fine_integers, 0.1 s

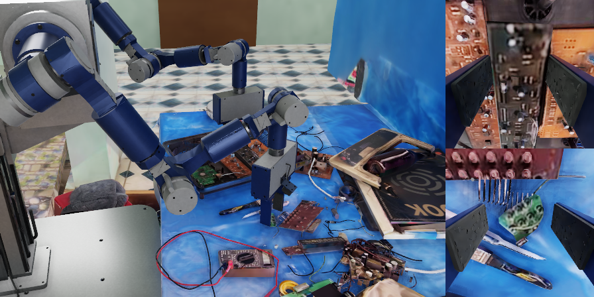R 469 -258 27, 1 0 -100, -72 -69 0, 61. L 485 105 35, 0 0 -100, 98 21 0, 48. Camera 120 -1101 704, 22 85 -48, 97 -25 1
46855,-25807,2664,-28897,12260,-80,6114,48455,10476,3477,19762,24364,32,4849

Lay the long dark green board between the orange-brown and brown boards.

46853,-25824,1498,-28937,12195,-41,5530,48449,10462,2987,19834,24345,22,3323
